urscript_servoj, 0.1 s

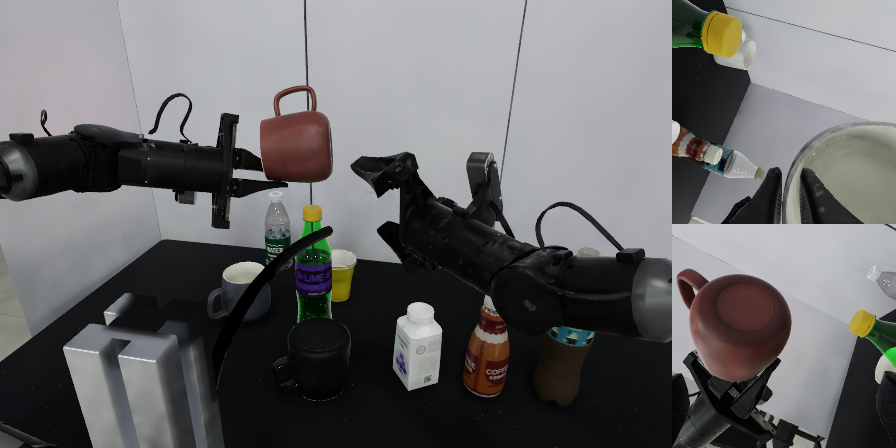R joints 49 66 -39 -3 -26 65, 261 -32 321, 67 74 6, 37 -26 -89, 99. L joints -10 66 -57 -76 43 -21, 310 111 323, 58 -77 -24, 35 -3 94, 9. Camera -242 -90 512, 89 19 -41, 21 -98 0
servoj([0.8465, 1.1554, -0.6843, -0.0498, -0.4565, 1.1338]) # right
rq_move(2) # right
servoj([-0.1734, 1.1540, -1.0032, -1.3183, 0.7497, -0.3717]) # left
rq_move(231) # left

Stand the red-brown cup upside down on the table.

servoj([0.9280, 1.3252, -0.6965, 0.0818, -0.8046, 1.1107]) # right
rq_move(1) # right
rq_move(255) # left
